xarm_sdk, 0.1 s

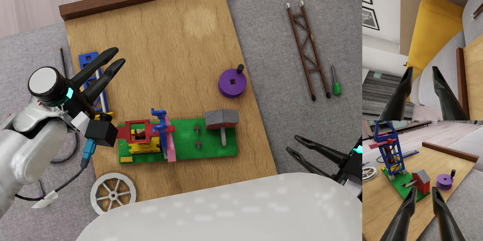R 208 -185 154, 72 65 -25, 67 -74 0, 18. L 380 73 244, 60 -80 -2, -25 -16 -95, 23. Camera 163 17 781, 19 -4 -98, -20 -98 0
right.set_servo_cartesian([208.2, -184.6, 154.0, 179.1, -75.7, 43.1])
right.set_gripper_position(412)
left.set_servo_cartesian([379.8, 72.7, 243.9, -91.3, -17.4, -142.7])
left.set_gripper_position(523)

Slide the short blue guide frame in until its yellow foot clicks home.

right.set_servo_cartesian([208.3, -184.6, 154.2, 178.8, -75.7, 43.3])
right.set_gripper_position(407)
left.set_servo_cartesian([385.8, 77.4, 236.5, -91.8, -22.6, -138.8])
left.set_gripper_position(515)
